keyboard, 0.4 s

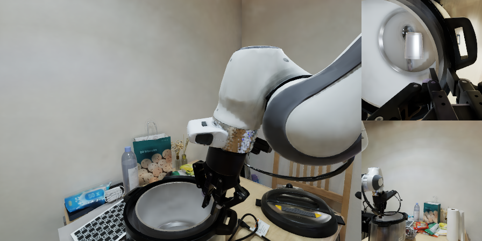R 57 266 377, -21 95 21, 69 30 -66, 20. Camera 535, -1 16 99, 100 5 0

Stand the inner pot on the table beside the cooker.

> a4 f20 w5 x1
